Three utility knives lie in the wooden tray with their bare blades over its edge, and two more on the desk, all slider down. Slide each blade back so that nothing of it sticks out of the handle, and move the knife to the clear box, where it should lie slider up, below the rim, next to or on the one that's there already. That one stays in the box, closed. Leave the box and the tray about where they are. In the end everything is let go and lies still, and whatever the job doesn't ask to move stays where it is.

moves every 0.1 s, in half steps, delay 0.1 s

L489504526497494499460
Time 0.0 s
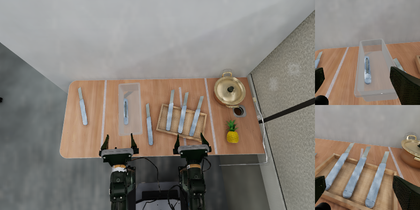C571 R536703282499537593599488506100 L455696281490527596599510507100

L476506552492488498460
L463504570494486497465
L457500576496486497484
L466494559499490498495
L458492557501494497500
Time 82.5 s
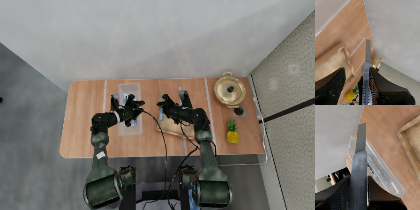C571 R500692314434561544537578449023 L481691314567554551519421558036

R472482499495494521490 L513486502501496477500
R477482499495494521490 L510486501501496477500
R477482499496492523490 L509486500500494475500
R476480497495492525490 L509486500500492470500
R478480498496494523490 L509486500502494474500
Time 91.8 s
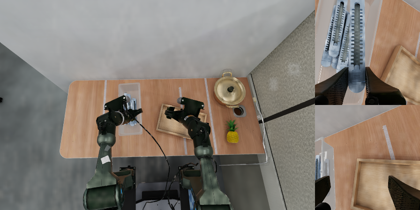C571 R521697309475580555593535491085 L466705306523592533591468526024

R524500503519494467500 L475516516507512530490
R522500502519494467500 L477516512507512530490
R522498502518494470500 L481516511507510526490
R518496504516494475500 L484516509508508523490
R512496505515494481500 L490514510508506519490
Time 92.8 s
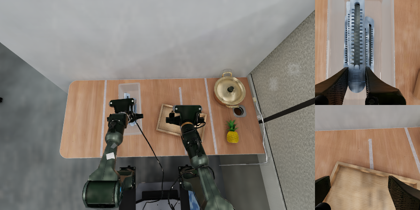C571 R528699309497574567600503501085 L460713307499594535600498508024

R500494504506496494500 L498498508505500504490
R500494504505496497500 L499498510505500502490
R499494503 L500498509
R499494503 L500496509
R499496503 L499498507
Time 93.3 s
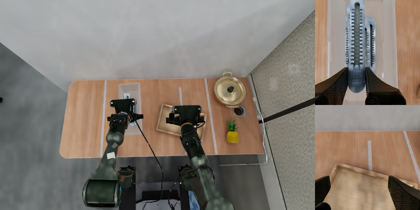C571 R528698309498573568600501503085 L460713308498594535600499508024

L500498504
hold
hold
hold
L500518500
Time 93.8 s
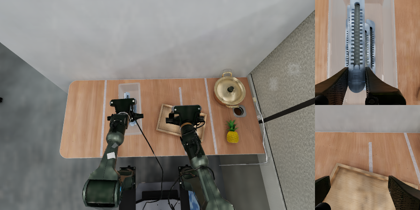C571 R527698309497572569600500504085 L460713309497593537600500508024

L500536500
L500548500
L500552500
L498540501
L499530503
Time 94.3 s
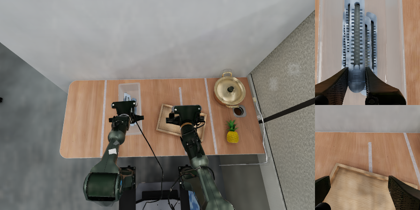C571 R528698309497572569600500504085 L460721308497593537600500508024

L499518503
L499512503
L498508501501500502514
L500504500
hold
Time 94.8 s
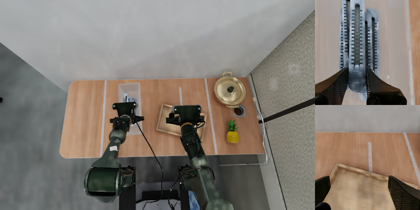C571 R528698309497572569600500504085 L460724309497593538600500508030

L499502498498500501490
L499502498497500499489
L499502498497500499494
hold
hold
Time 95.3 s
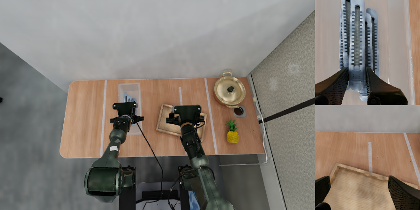C571 R528698309497572569600500504085 L460724309497593538600501507026

hold
L499488498
L499476498
L503450501
L505424504
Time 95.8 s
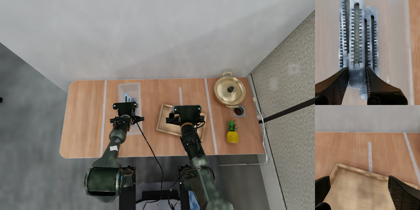C571 R528698309497572569600500504085 L460723308497593535600501507026

L504408503504500500510
L503404501503500501510
L504414498502500499530
L504424498502500499526
L504440498502502499533
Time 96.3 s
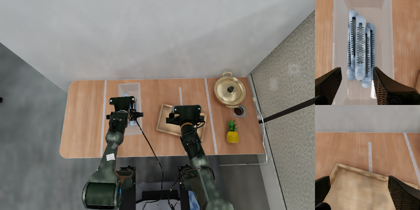C571 R528698309497572569600500504085 L460707309496593536600501508053

L504450498502502499521
L502468499503500501510
L501480497
L502486499
L500486500
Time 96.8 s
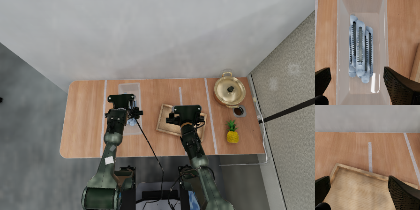C571 R528698309497572569600500504085 L460701309497593536600500508080

L500486500
L500488500
L501490502
L501494502
L498496501
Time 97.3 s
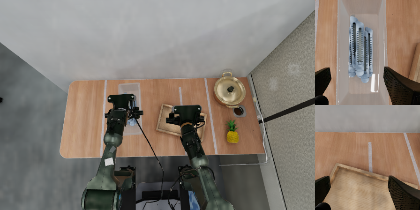C571 R528698309497572569600500504085 L461700309497593537600500508080

hold
hold
hold
hold
hold
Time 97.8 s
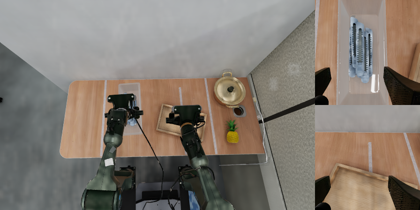C571 R528698309497572569600500504085 L461700309497593537600500508080

hold
hold
hold
hold
hold
